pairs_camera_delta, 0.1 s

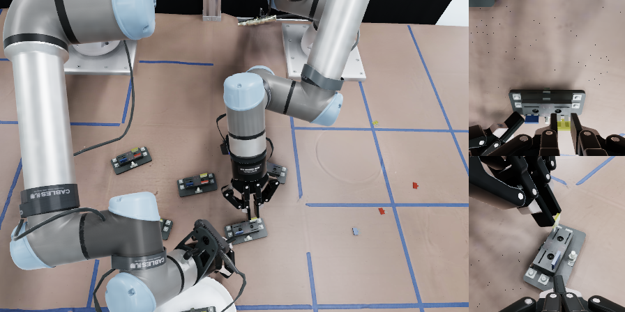R -10 200 783, 51 -7 86, 66 67 -34, 0. L 42 133 787, 8 85 52, 96 -20 18, 16. Camera 798, 6 -50 -86

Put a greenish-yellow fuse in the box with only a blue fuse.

R: position x=+0 y=+0 z=+0 grip=+1 | L: position x=+0 y=+3 z=+6 rotation rx=+0.1 ry=+0.0 rz=+0.0 grip=-16
